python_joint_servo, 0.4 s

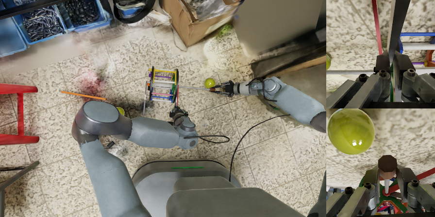R joints -7 48 -81 55 -132 -23 39, 446 -176 94, 6 71 -70, -100 9 1, 22. L joints 2 -64 91 -106 67 16 68, 347 43 136, 45 -2 -89, 9 100 2, 7. Camera 293 200 1105, 5 -9 -100, -1 -100 9
right.servo_j([-0.119, 0.837, -1.419, 0.954, -2.299, -0.409, 0.686])
right.gripper.move(0.022)
left.servo_j([0.038, -1.118, 1.587, -1.858, 1.171, 0.286, 1.188])
left.gripper.move(0.007)

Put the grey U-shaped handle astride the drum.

right.servo_j([-0.101, 0.862, -1.421, 1.000, -2.312, -0.348, 0.651])
right.gripper.move(0.000)
left.gripper.move(0.000)
